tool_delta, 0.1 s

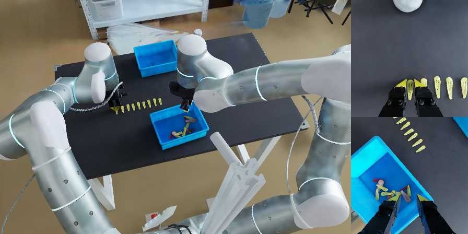R 56 991 681, 0 100 0, 36 0 93, 34. L -292 1079 738, 0 100 0, 98 0 20, 12. Camera 1091, 0 85 53, 100 0 0

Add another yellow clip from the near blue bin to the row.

R494499500501500499501 L500500500500500500495
